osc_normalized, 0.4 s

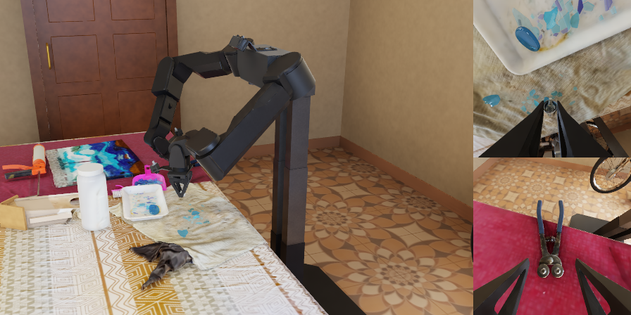R 331 -380 41, -67 -20 -71, -29 96 0, 74. L 436 31 78, -1 -1 -100, -52 -85 2, 20. Base. Camera 853 1620 805, -34 -87 -34, -93 36 0

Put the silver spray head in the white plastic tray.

[0.000, 0.000, 0.000, 0.000, 0.000, 0.000, -0.51, 0.237, -0.136, -0.024, 0.007, 0.001, -0.189, 0.66, 0.000, 0.000, -0.001]
